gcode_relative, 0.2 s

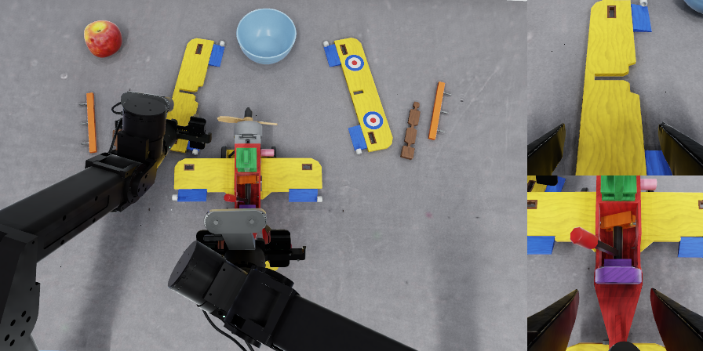R 282 20 102, 65 2 -76, 2 -100 -1, 57. L 516 164 34, 76 -13 -64, -17 -99 0, 70. Camera 145 -8 766, 32 0 -95, 1 -100 0

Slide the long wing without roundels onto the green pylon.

T1 G91 G1 X10.9 Y1.0 Z-11.9 A0.0 B0.0 C0.0 S57.9
T2 G91 G1 X11.4 Y-2.8 Z-11.5 A0.0 B0.0 C0.0 S69.9
